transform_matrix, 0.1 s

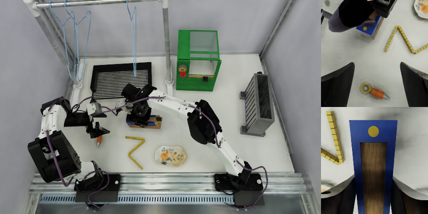R 274 110 66, 3 30 -95, 99 -16 -2, 46. L 230 267 147, 26 -83 -49, -95 -31 1, 79. Camera -174 -13 980, 50 4 -87, 0 -100 -4
right matrix: 0.160 0.987 0.031 0.274 0.940 -0.162 0.301 0.110 0.302 -0.019 -0.953 0.066; gripper: 0.046
left matrix: 0.159 -0.952 0.263 0.230 -0.460 -0.307 -0.833 0.267 0.873 0.012 -0.487 0.147; gripper: 0.079

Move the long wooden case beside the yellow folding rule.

right matrix: -0.039 0.999 -0.034 0.277 0.897 0.050 0.440 0.144 0.441 -0.013 -0.897 0.060; gripper: 0.000
left matrix: 0.160 -0.952 0.263 0.230 -0.459 -0.307 -0.834 0.267 0.874 0.013 -0.486 0.147; gripper: 0.080
